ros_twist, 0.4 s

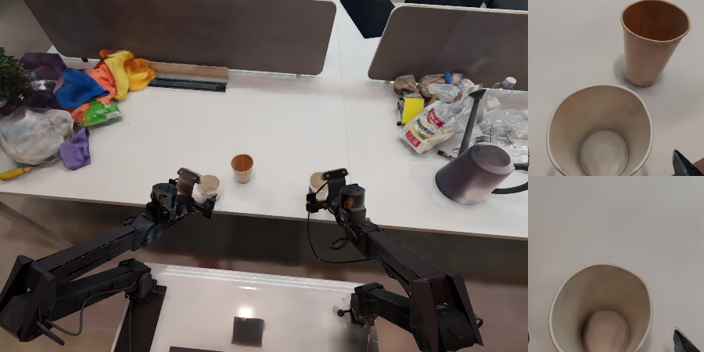R 331 -194 93, 80 28 -53, 33 -94 1, 88. L 286 182 92, 78 -36 -52, -41 -91 1, 88. Camera -124 -31 871, 53 3 -85, 9 -100 2

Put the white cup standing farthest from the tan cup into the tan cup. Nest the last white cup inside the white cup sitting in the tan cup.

right_twist: {linear: {x: 0.038, y: 0.016, z: -0.017}, angular: {x: 0.00, y: 0.00, z: 0.00}}
right_gripper: {position: 0.088}
left_twist: {linear: {x: 0.038, y: -0.015, z: -0.017}, angular: {x: 0.00, y: -0.01, z: 0.00}}
left_gripper: {position: 0.088}
